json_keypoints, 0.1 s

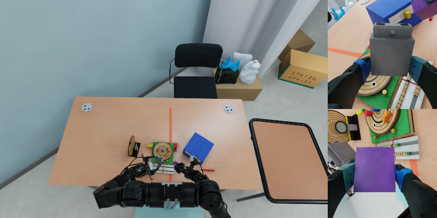R 185 -49 156, 48 58 -66, -22 -65 -73, 46. L 221 74 144, 47 -84 -27, -87 -39 -31, 46. Camera -84 30 1320, 51 1 -86, 1 -100 0
{"right": {"points": [127.6, -118.9, 234.6, 192.2, -28.0, 179.5, 177.7, -70.3, 131.6]}, "left": {"points": [164.1, 174.1, 176.4, 192.5, 60.8, 133.6, 249.4, 86.4, 154.0]}}

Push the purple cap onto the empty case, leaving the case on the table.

{"right": {"points": [139.9, -106.6, 255.9, 194.4, -14.6, 200.6, 187.8, -23.0, 183.7]}, "left": {"points": [182.0, 166.5, 161.0, 231.2, 58.1, 142.0, 248.5, 66.2, 153.9]}}
